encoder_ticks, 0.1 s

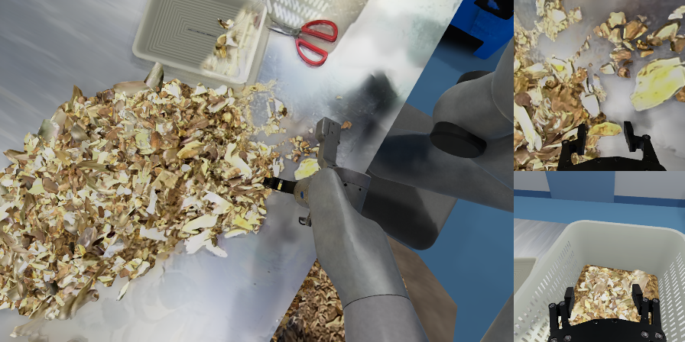R joints -6 12 34 -125 1 48 49, 459 -337 312, 93 25 -29, 26 -97 1, 71. L joints -68 81 120 -125 -21 48 -3, 262 325 23, 33 7 -94, -92 -20 -33, 48. Camera 298 376 768, 4 -7 -100, -86 -50 1
1979,2184,2435,622,2062,2595,2605,71,1276,2965,3418,626,1809,2588,2010,48

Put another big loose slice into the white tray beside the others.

1979,2184,2435,622,2062,2595,2605,71,1276,2961,3418,632,1808,2586,2004,7
